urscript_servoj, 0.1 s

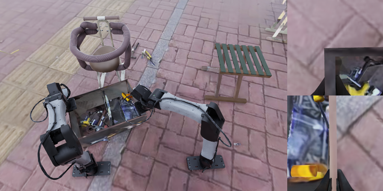R joints 54 104 91 -51 14 25, 292 23 170, 45 19 -87, 43 -90 2, 6. L joints 24 82 64 -46 1 5, 313 445 155, 41 17 -89, 33 -94 -2, 7. Camera -200 42 978, 57 -3 -82, -5 -100 0
servoj([0.9447, 1.8219, 1.5829, -0.8818, 0.2528, 0.4409]) # right
rq_move(239) # right
servoj([0.4224, 1.4236, 1.1096, -0.7942, 0.0223, 0.0834]) # left
rq_move(237) # left

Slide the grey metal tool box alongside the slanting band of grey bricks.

servoj([0.8973, 1.7619, 1.5885, -0.8825, 0.2950, 0.4265]) # right
rq_move(255) # right
servoj([0.3582, 1.3833, 1.1197, -0.7635, 0.0961, 0.0548]) # left
rq_move(255) # left
